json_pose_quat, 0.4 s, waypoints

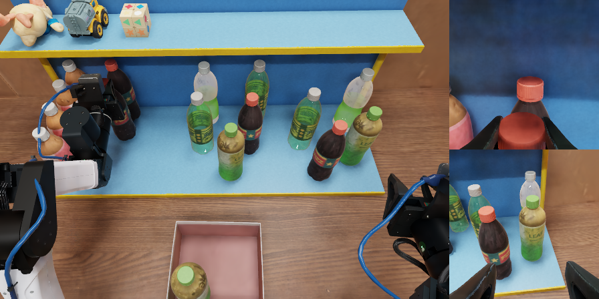R 263 -334 280, 95 -10 -28, -10 -99 0, 51. L 586 274 213, 100 5 8, 5 -100 0, 28. Camera 24 -21 741, 56 0 -83, -2 -100 -1
{"right": {"position": [0.263, -0.334, 0.280], "rotation": [0.030, 0.799, -0.041, 0.599], "gripper": 0.051}, "left": {"position": [0.586, 0.274, 0.213], "rotation": [0.017, -0.678, -0.017, -0.735], "gripper": 0.028}}

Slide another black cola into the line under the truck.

{"right": {"position": [0.273, -0.326, 0.277], "rotation": [0.028, 0.796, -0.038, 0.604]}, "left": {"position": [0.586, 0.276, 0.216], "rotation": [0.016, -0.673, -0.017, -0.740], "gripper": 0.051}}
